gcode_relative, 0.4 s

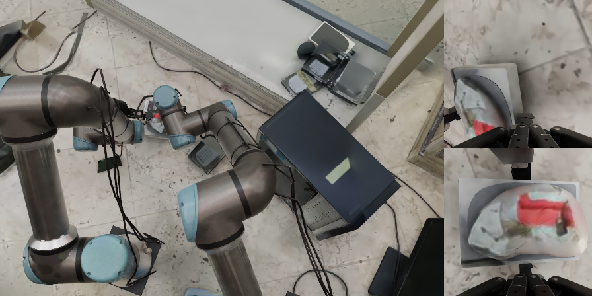R 517 347 52, 14 6 -99, 97 20 15, 0. L 490 469 46, 33 -43 -84, -6 88 -47, 0. Camera 69 1 1436, 28 10 -96, 34 -94 0

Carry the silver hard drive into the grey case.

T1 G91 G1 X0.1 Y0.0 Z1.2
T2 G91 G1 X0.0 Y0.0 Z1.4
